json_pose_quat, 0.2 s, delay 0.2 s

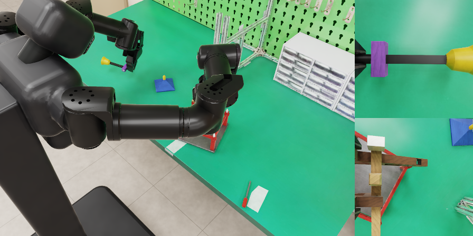R 535 -158 197, 24 28 -93, 74 -67 0, 77. L 544 358 62, -8 16 -98, 90 44 0, 13. Camera -202 -740 1057, 49 49 -72, 72 -70 1
{"right": {"position": [0.535, -0.158, 0.197], "rotation": [0.078, -0.897, -0.400, -0.171], "gripper": 0.077}, "left": {"position": [0.544, 0.358, 0.062], "rotation": [0.077, -0.529, -0.844, -0.048], "gripper": 0.013}}

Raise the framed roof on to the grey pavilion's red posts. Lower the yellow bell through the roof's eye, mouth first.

{"right": {"position": [0.531, -0.158, 0.186], "rotation": [0.080, -0.895, -0.403, -0.174], "gripper": 0.072}, "left": {"rotation": [0.076, -0.529, -0.844, -0.049], "gripper": 0.000}}
